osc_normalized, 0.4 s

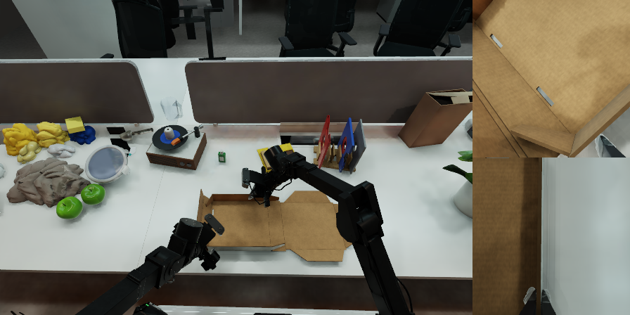R 428 42 39, -3 59 -81, 100 1 -3, 3. L 248 202 59, 57 -18 -80, -65 -70 -30, 82. Camera -66 76 819, 66 3 -75, 2 -100 -2

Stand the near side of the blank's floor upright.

[0.000, 0.000, 0.000, 0.000, 0.000, 0.000, 1.00, 0.020, -0.018, 0.010, -0.107, -0.147, -0.257, -0.79]
